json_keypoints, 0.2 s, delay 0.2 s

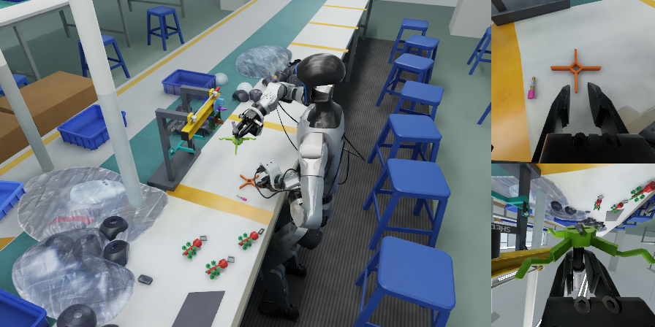R 264 48 241, 45 81 -37, -89 42 -16, 14. L 176 43 37, 71 -41 -57, -50 -87 1, 23. Camera -34 966 893, 22 -75 -63, -96 -28 0
{"right": {"points": [210.5, -49.9, 285.3, 279.6, 40.5, 243.4, 249.2, 54.8, 238.1]}, "left": {"points": [90.6, 92.6, 105.2, 165.3, 24.3, 37.4, 186.7, 61.3, 37.1]}}

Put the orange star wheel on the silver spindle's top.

{"right": {"points": [210.6, -50.0, 285.4, 273.4, 43.4, 242.4, 255.5, 51.8, 239.3]}, "left": {"points": [100.2, 92.2, 87.5, 173.9, 25.1, 17.4, 195.0, 61.9, 17.2]}}
